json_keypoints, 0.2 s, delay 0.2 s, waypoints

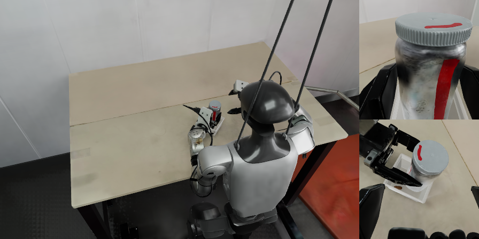R 312 -44 174, 41 65 -64, 91 -35 22, 84. L 347 8 97, 73 -69 -2, -69 -73 1, 54. Camera -409 336 944, 65 -15 -74, -22 -97 0
{"right": {"points": [263.0, -122.1, 250.3, 264.9, -25.7, 162.0, 359.4, -62.2, 185.3]}, "left": {"points": [260.0, 90.2, 99.6, 321.7, -19.2, 97.3, 372.7, 34.7, 96.6]}}

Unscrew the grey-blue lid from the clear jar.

{"right": {"points": [263.5, -122.9, 250.8, 265.3, -26.6, 162.1, 360.1, -63.2, 185.8]}, "left": {"points": [265.8, 90.7, 71.9, 341.8, -3.6, 69.8, 364.4, 20.3, 69.5]}}
